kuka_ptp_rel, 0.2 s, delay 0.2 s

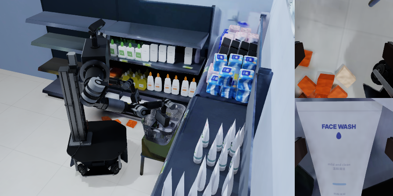R joints 148 -110 -119 -16 14 84 1, 558 -96 -594, -12 -8 -99, 46 -89 2, 74. L joints -69 -96 126 -110 20 83 -16, 386 289 -614, 21 -6 -98, -26 -96 0, 74. Torso joints 494. Base. Head -27 39. Camera 290 -1870 966, 7 82 -56, 100 -9 0

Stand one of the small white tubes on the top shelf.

R: PTP_REL {A1 0.03, A2 -0.03, A3 0.00, A4 0.10, A5 0.01, A6 -0.05, A7 -0.01}
R: GRIP(74.0)
